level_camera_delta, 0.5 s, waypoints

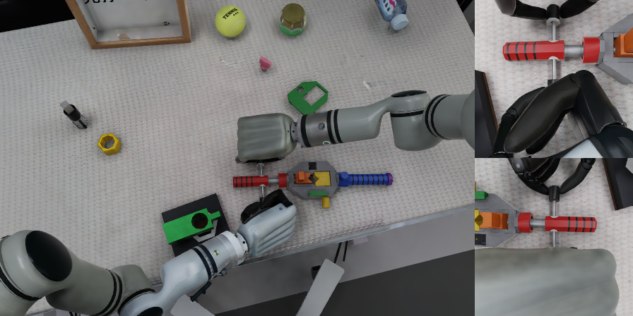R 50 758 256, 5 97 -25, -100 4 -6, 13, tips -14 99 104, -32 113 132, -29 87 77, -41 86 60, -60 81 54. L 54 761 166, -11 86 49, 99 10 5, 14, tips 14 97 106, 41 110 135, 36 84 80, 49 85 63, 64 81 53. Camera 770, 0 95 32, 100 0 0

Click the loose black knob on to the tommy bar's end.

R500496501501499499520t498497505i499506502 L501496498501500499521t502497506i501506502l500500500
